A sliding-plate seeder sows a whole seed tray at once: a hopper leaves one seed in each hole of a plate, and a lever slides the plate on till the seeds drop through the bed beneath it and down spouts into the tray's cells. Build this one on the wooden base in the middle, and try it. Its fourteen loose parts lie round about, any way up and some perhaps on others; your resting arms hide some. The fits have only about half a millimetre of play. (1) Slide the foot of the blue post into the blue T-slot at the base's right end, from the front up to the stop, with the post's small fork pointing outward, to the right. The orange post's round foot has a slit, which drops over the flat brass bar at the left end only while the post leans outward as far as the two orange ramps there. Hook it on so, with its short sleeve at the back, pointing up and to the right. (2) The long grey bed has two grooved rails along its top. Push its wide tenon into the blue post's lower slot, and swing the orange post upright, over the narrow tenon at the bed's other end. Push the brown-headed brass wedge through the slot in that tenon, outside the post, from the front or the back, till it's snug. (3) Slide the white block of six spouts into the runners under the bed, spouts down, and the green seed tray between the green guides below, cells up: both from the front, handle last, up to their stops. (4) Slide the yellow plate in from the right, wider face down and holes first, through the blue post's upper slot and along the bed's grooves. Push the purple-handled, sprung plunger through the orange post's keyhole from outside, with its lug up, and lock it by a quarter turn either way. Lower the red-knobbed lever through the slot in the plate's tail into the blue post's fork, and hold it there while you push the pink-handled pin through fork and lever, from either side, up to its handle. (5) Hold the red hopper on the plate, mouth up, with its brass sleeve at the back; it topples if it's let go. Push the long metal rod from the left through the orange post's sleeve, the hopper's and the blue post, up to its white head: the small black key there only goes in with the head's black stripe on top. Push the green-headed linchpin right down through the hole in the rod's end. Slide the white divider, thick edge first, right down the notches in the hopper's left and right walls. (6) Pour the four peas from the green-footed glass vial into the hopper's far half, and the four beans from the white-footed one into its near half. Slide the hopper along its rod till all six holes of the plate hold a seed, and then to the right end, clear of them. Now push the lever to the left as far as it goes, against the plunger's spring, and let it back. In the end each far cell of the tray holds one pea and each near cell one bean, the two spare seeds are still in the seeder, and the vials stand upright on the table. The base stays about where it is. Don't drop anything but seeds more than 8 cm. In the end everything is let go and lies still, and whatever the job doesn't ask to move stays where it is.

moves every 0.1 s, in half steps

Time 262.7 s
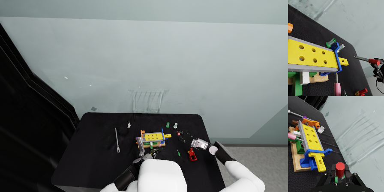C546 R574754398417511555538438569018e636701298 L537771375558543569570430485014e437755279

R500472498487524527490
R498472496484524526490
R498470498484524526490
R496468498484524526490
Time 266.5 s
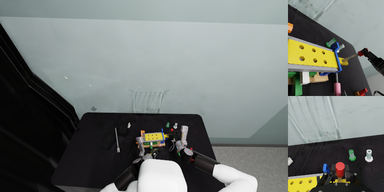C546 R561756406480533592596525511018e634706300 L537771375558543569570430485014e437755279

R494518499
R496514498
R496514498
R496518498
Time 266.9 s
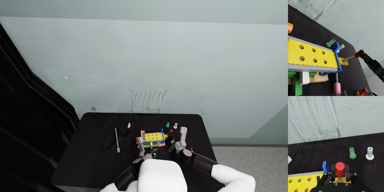C546 R561759406480533592596525511018e633708300 L537771375558543569570430485014e437755279

R496514500
R498514500
R498514500
R498512498
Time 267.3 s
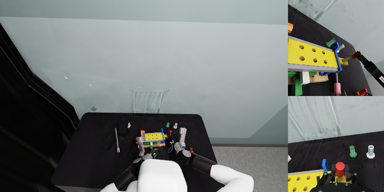C546 R560762406480533592596525512018e632709301 L537771375558543569570430485014e437755279

R498506498
hold
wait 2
L500476500
L500452500
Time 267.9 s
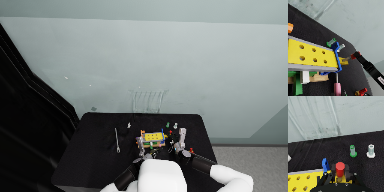C546 R560762406480533592596525512018e632709301 L536769375557544569570430486014e437755279

L502414502
L502394502
L502390504
L500400504
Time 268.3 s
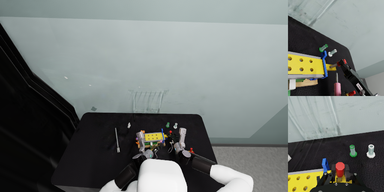C546 R560762406480533592596525511018e632709301 L536752375557544569570430486014e440755283

L500440504
L502474504
hold
hold
L502498502e499498508
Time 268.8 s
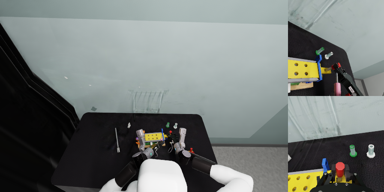C546 R560763406480533592596525511018e632709301 L537746375558543569570430486014e442755286

L506496501e492494519
L512498501502496498490e481488532
L512502501502492498490e472480545
L510510497502490500490e465472554
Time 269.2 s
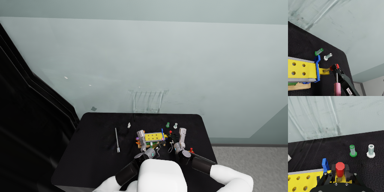C546 R560763406480533592596525511018e632709301 L539746375555541572569428489014e438752292

L502518500502488500490e459466558
L490530501500488502490e457460558
L472538507498484504490e457454556
L459542512498482504490e459452550
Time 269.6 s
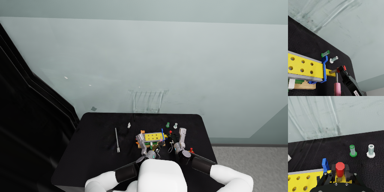C546 R560763406480533592596525511018e632709301 L536752376547542577569428497014e431745303

L453542512498482504490e462454544
L449538513499482506490e469460535
L455528512500486504490e476468524
L471518509500490502490e483478514
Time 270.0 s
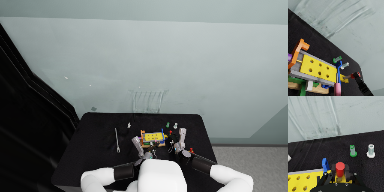C546 R560763406480533592596525511018e632709301 L527758378538543582570429506014e425738309

L484510505e493490507
L496502502
L496502500
hold
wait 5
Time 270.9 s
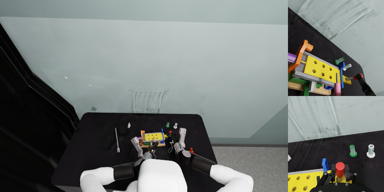C546 R560763406480533592596525511018e632709301 L526759378536544582570429507014e423736309

hold
L479492492
L456486484
L449478469
L454472458
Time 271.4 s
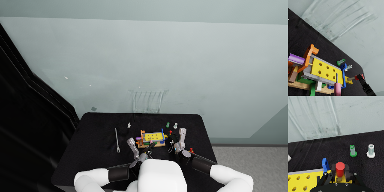C546 R560763406480533592596525511018e632709301 L519757375536544582570429507014e418734307

L505486469
L551506489
L576516495
L570526501
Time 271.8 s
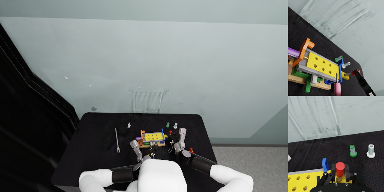C546 R560763406480533592596525511018e632709301 L526757372536544583570429507014e424737308

L567538506
L563544506
L559548507
L555554507
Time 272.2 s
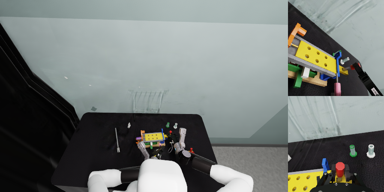C546 R560763406480533592596525511018e632709301 L538765374536543583570429507014e436743310

L553556507
L553556507
L555554509e555524487
L553554509e553522487
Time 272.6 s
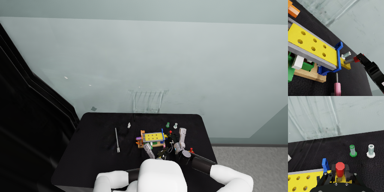C546 R560763406480533592596525511018e632709301 L548776376536543583570429506014e445747309

L530534503
L523526510
L526526518
L526526520
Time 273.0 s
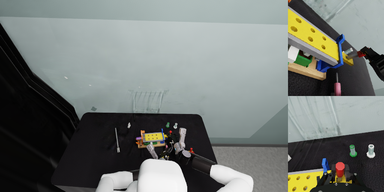C546 R560763406480533592596525511018e632709301 L553781378536544582570429506014e451748308

L520520518
L512510519
L506502520
L504498518
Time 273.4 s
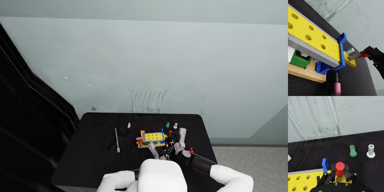C546 R560763406480533592596525511018e632709301 L555784382536544582570429507014e454748309

L503498516
L503498512
L501498512
L501498514
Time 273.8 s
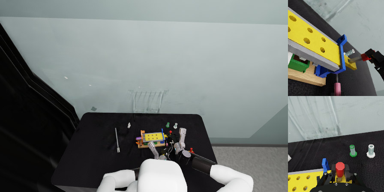C546 R560763406480533592596525511018e632709301 L555784384536544582570429507014e454748310

L501498514
L503498508
L504498502
L504498500
L504498500
L504498500
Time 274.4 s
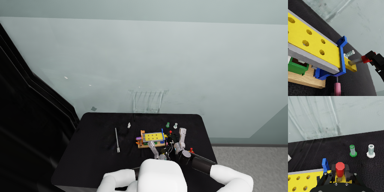C546 R560763406480533592596525511018e632709301 L555784385536544582570429507014e455747310

hold
hold
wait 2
L499500506
L499498512
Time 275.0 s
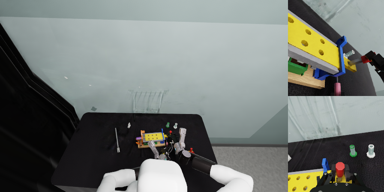C546 R560763406480533592596525511018e632709301 L555784386536544582570429507014e455747310

L499498514
L499498512
L499500506
hold
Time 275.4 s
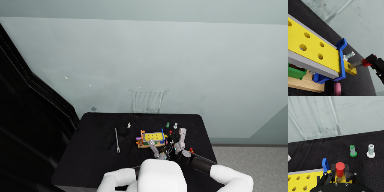C546 R560763406480533592596525511018e632709301 L555784388536544582570429507014e455747311

hold
hold
L499500506502498502490
L499500512
L499500510
